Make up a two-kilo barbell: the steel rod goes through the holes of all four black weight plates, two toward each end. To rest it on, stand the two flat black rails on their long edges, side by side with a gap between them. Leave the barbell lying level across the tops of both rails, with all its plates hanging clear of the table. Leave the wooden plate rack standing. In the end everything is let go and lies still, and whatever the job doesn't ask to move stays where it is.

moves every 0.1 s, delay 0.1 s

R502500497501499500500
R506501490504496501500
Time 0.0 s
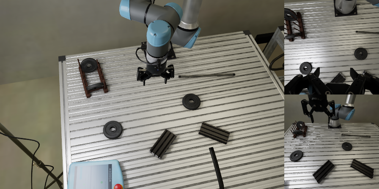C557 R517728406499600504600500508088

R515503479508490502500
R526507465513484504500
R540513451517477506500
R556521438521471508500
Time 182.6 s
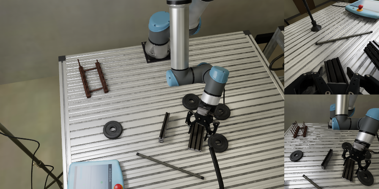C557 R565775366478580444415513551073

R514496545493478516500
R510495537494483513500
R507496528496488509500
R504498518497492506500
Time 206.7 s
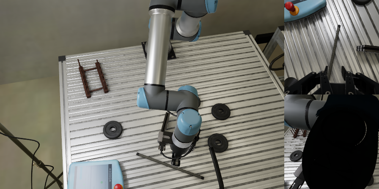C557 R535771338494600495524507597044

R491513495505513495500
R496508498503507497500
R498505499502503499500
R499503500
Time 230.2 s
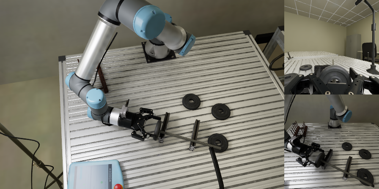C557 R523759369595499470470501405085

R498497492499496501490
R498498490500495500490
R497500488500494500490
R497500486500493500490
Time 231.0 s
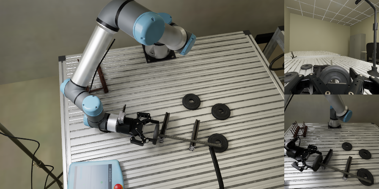C557 R522758364597499477477500403085

R500500489500495500490
R500500489500495500490
R500500490500495500490
R500500491500496500490
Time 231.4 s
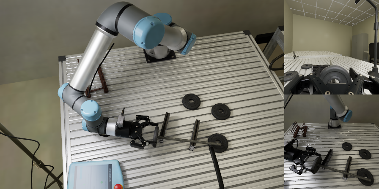C557 R521758362598499481481500402085

R500500492501496500490
R500500492501497500490
R501500493501497500490
R501500493500497500490
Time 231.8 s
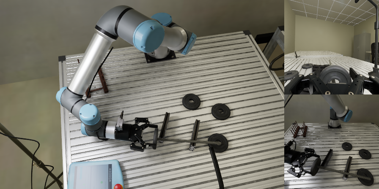C557 R521758359599499484484500401085

R501500494
R501500494500497500490
R501500495
R501500496
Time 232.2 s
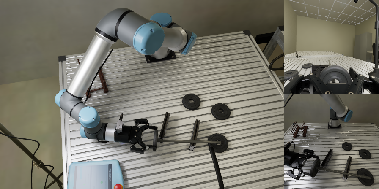C557 R521758358599499486486500401085

R501500496
R501500496500498500490
R501500496
R501500496
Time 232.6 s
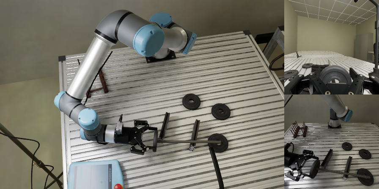C557 R521758357599499487487500401085

R501500497500498500490
R501500497
R501500497500498500490
R501500496
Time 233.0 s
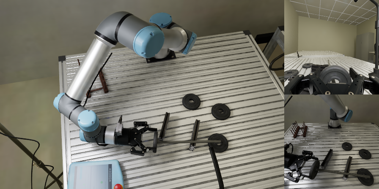C557 R521758356599499489489500401085

R501500496500498500490
R501500497
R501500498
hold
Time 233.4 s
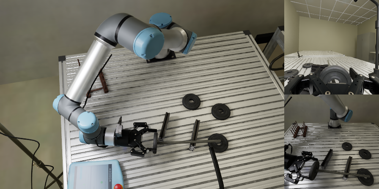C557 R520758355599499490490500401085

hold
hold
hold
hold
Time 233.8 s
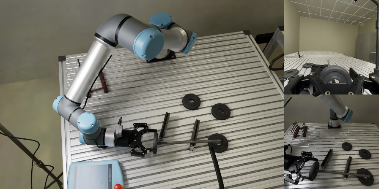C557 R521758355600499491491500400085

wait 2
R501500497
R501500494
R503500492
R504500491
R504500493
R505500494
R505500495
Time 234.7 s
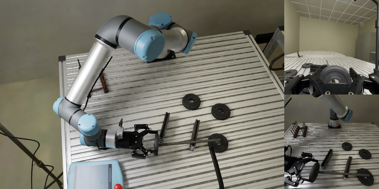C557 R522758353600499491491500400085

R506500496
R506500497
R506500497
R506500497
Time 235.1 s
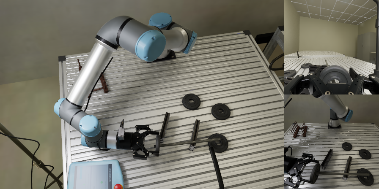C557 R523758352600499491491500400085

R505500498
R505500498
R505500498
R505500499
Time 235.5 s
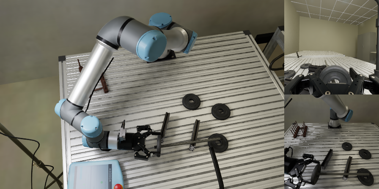C557 R524758351600499491491500400085

R504500499
R504500499
R503500499
R503500499
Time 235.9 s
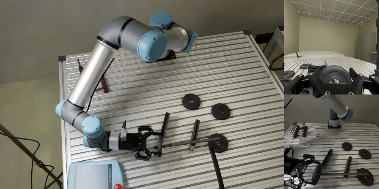C557 R525758351600499491491500400085

R504499499
R504499499
R504499499
R504499499
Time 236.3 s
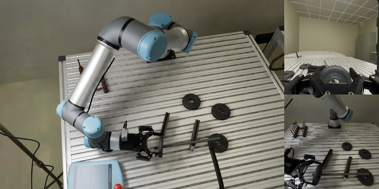C557 R526758351600499491491500400085

R503499499
R502499499
hold
hold
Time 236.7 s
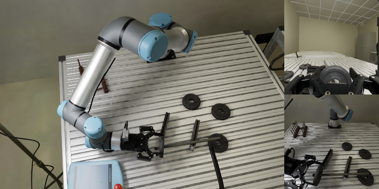C557 R527758351600499491491500400085

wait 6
R503500499
R507500498501501500490
R510500499501503500490
R512500499500504500490
R511500502500505500490
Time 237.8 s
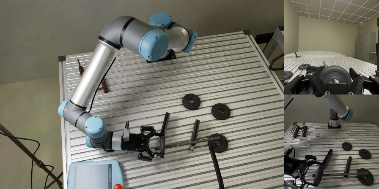C557 R528758350599499490490500401085

R510500504500506500490
R508500508500508500490
R506500511500509500490
R504500514500510500490
